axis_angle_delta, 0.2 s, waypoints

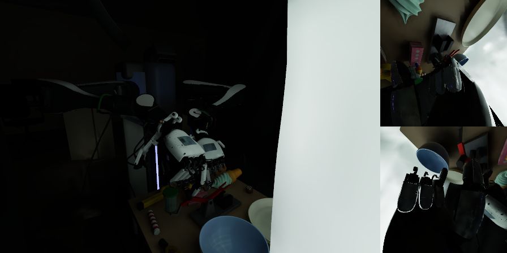R 468 -127 144, -3 57 -82, -100 -6 0, 44, tips 49 104 63, 50 35 70, 27 74 -2, 39 71 -18, 48 69 -36. L 381 -2 68, -4 -43 -90, 100 -9 0, 54, tips 32 -118 65, 36 -32 74, 25 -74 9, 40 -72 -4, 57 -69 -15. Camera 821 -345 411, -81 53 -25, 55 84 0

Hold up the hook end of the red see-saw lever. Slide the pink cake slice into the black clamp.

right position: -0.1 0.4 -0.5; rotation: 0.59 -0.12 -0.80 0.2; gripper: 4.2
left position: 0.1 0.0 -0.8; rotation: 0.60 -0.73 0.34 0.3; gripper: 5.1; thumb: 0.0 0.0 0.0; index: 0.0 0.0 0.0
